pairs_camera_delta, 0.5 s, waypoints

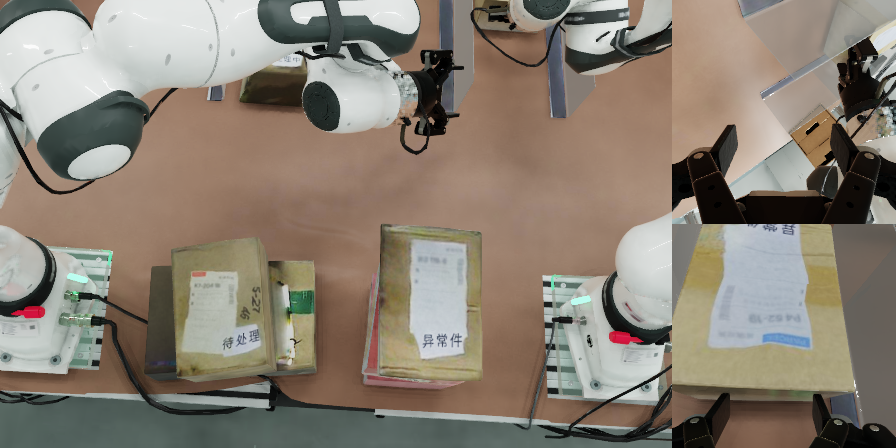R 385 -437 1296, 15 -25 96, 99 4 -15, 71. L 217 -238 1106, 68 -19 70, 4 -95 -30, 79. Camera 1160, 1 -31 -95

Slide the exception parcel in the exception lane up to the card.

R: position x=-4 y=-19 z=+11 rotation rx=+0.9 ry=-1.3 rz=-1.6 grip=+1 | L: position x=-1 y=+0 z=+0 rotation rx=+0.0 ry=-0.1 rz=+0.0 grip=-1
